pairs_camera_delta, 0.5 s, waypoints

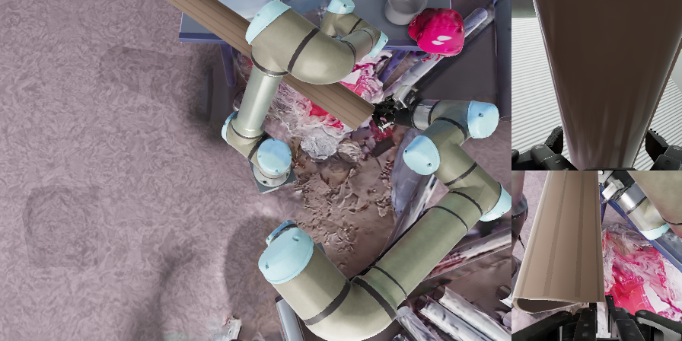R 351 -186 902, -40 -27 88, 60 -80 3, 11. L -3 -413 952, -88 16 -44, 30 -54 -78, 87. Camera 1661, 0 -18 -98

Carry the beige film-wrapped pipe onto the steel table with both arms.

R: position x=+49 y=+167 z=-1 rotation rx=+1.3 ry=+2.6 rz=+29.1 grip=-11 | L: position x=+208 y=+24 z=+4 rotation rx=+2.0 ry=+1.5 rz=+28.1 grip=-10
